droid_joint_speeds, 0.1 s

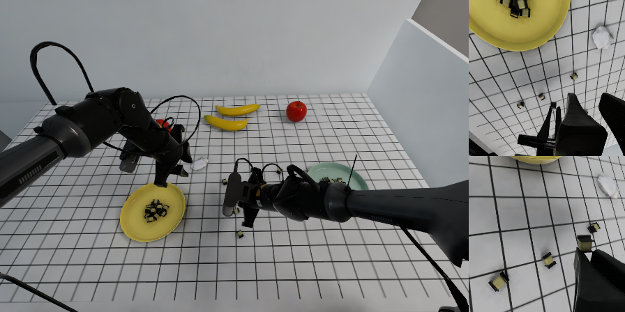R joints 48 105 -56 -11 5 -26, 303 39 62, 39 50 -77, 92 -19 35, 12. L joints -16 91 -74 -13 64 -88, 331 166 166, 20 -23 -95, 96 -18 24, 30. Camera 28 33 583, 63 2 -78, 0 -100 -3

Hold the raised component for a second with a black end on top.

[-0.39, 0.67, -0.21, -1.14, -1.83, 1.22, 1.00, 0.00, 0.00, 0.00, 0.00, 0.00, 0.00, 0.69]
